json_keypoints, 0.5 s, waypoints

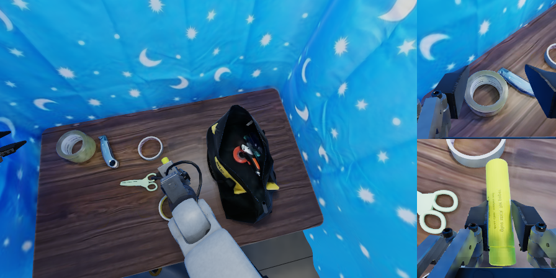R 578 -121 65, 51 38 -77, 59 -81 -1, 24. L 590 272 267, 72 -31 -62, -39 -92 0, 60. Camera 454 -267 758, 34 3 -94, 9 -100 0
{"right": {"points": [516.4, -166.6, 158.0, 564.7, -103.0, 65.7, 590.6, -138.6, 65.3]}, "left": {"points": [503.5, 309.8, 340.8, 574.6, 235.6, 267.0, 606.1, 309.3, 266.7]}}

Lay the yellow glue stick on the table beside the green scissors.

{"right": {"points": [515.4, -159.1, 114.2, 570.5, -105.6, 21.4, 582.4, -121.7, 21.4]}, "left": {"points": [503.4, 309.4, 340.5, 574.7, 235.4, 266.8, 605.9, 309.0, 266.5]}}
